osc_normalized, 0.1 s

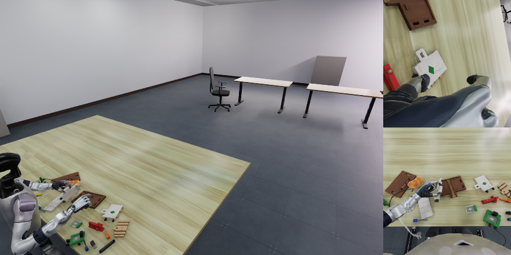R 244 -251 216, 73 29 -62, 68 -20 71, 46, tips -1 66 137, 1 126 134, -11 81 86, -26 81 86, -39 85 77. L 264 69 138, -4 -95 -31, 95 -13 27, 34, tips 1 73 135, 1 122 135, 12 82 88, 27 82 88, 40 86 79. Camera -206 -1270 1109, 76 50 -41, 55 -84 0

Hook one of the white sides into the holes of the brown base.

[0.000, 0.000, 0.000, 0.000, 0.000, 0.000, 0.03, 0.000, 0.000, 0.000, 0.000, 0.000, 0.000, 0.000, 0.000, 0.000, 0.000, 0.000, 0.000, 0.000, 0.000, 0.000, 0.032, 0.013, -0.006, -0.065, 0.053, 0.072, 1.00, 0.000, 0.000, 0.000, 0.000, 0.000, 0.000, 0.000, 0.000, 0.000, 0.000, 0.000, 0.000, 0.000, 0.000, 0.000]
